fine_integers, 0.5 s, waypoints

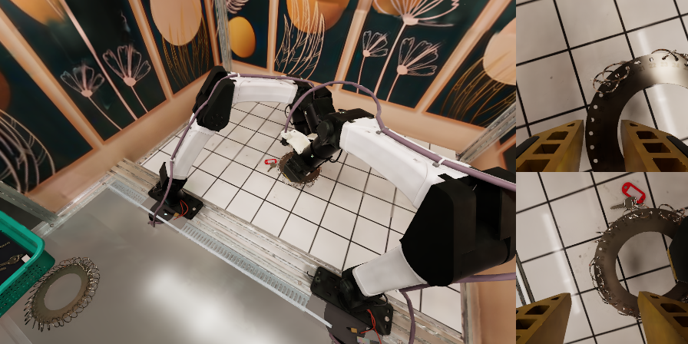R 218 -39 144, 10 37 -92, 96 -28 -1, 56. L 332 -49 95, -15 -45 -88, -96 28 2, 28. Camera -185 -131 637, 54 30 -79, 49 -87 0
21801,-3868,14417,-22927,-17100,-4491,5590,33215,-4872,9548,16294,-21673,3908,2833

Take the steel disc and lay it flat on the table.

22596,-1324,9023,-22529,-16811,-4993,5486,33204,-4869,9853,16278,-21687,3992,0
